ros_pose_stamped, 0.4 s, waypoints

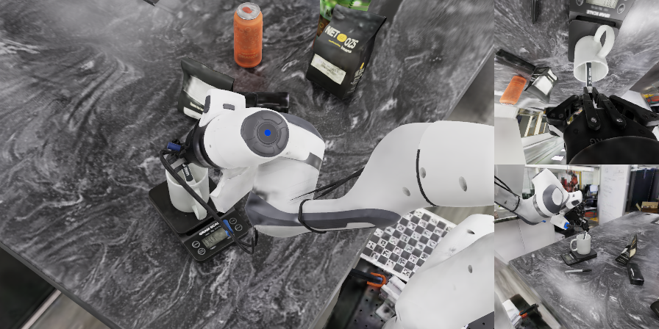R 537 17 168, 62 -18 -76, 27 96 -1, 15. Camera 60 600 1186, 28 -50 -82, -87 -50 0
pose: {position: {x: 0.5369, y: 0.0171, z: 0.1681}, orientation: {x: 0.124, y: 0.931, z: -0.051, w: 0.339}}
gripper: {position: 0.0151}

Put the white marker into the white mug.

pose: {position: {x: 0.5310, y: 0.0210, z: 0.1495}, orientation: {x: 0.122, y: 0.928, z: -0.044, w: 0.350}}
gripper: {position: 0.0000}
